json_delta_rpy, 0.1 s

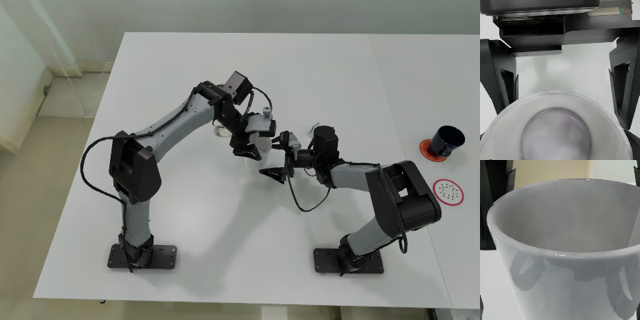R 276 -59 148, 12 98 -18, 99 -13 -4, 98. L 290 -39 194, -13 -62 -78, -98 18 2, 80. Camera -165 7 899, 50 2 -87, 2 -100 0

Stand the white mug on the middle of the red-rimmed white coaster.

{"right": {"position": {"x": 0.5, "y": 1.8, "z": -0.1}}, "left": {"position": {"x": 0.3, "y": 0.3, "z": -1.1}, "rotation": {"roll": 0.2, "pitch": 0.2, "yaw": -0.2}, "grip": 0.74}}
